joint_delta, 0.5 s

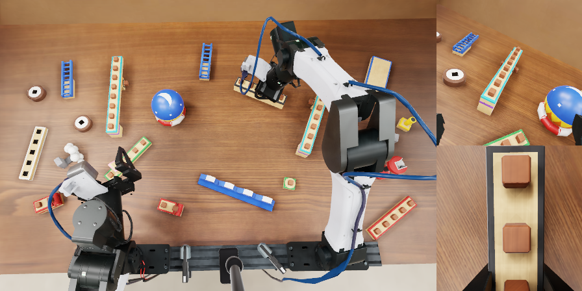R joints 12 131 104 -52 -16 -51, 461 -109 44, 11 29 -95, 90 -44 -3, 31. L joints -6 2 6 -18 -20 -23, 226 285 168, 94 24 -23, 31 -90 32, 92. Camera 61 29 780, 30 -1 -95, -2 -100 0

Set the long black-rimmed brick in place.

R500491517498500500469
